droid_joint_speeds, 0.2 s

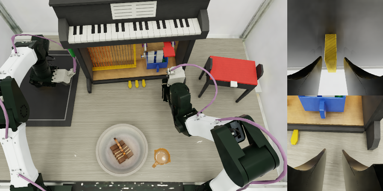R joints 24 101 39 41 15 5, 425 -160 69, 93 13 -35, 14 -99 1, 30. L joints 5 136 113 -65 -11 96, 460 409 29, 0 19 -98, -100 2 0, 40. Camera 12 -44 826, 43 -2 -90, 0 -100 2

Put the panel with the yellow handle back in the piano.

[-0.19, -0.68, -0.53, 0.01, -0.37, -0.13, 0.66, 0.00, 0.00, 0.00, 0.00, 0.00, 0.00, 0.54]
